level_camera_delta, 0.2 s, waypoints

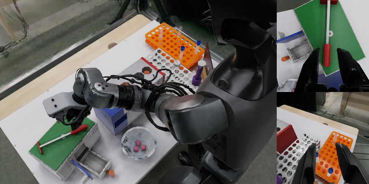R 222 530 645, -89 38 27, 30 2 96, 30. L -191 613 296, -43 87 -25, -49 1 87, 27. Camera 773, 0 84 55, 100 0 0

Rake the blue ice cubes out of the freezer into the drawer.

R500500500500500500501 L499500502500500501501
